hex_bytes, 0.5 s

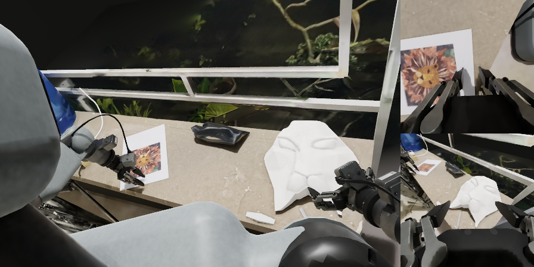R 104 657 388, -31 57 76, 93 1 37, 100. L -512 827 614, 26 96 2, 9 0 -100, 34. Camera 848, -23 70 67, 95 32 0

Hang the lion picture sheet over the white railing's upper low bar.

8008008008008008000007D27FE88D800800800A9B
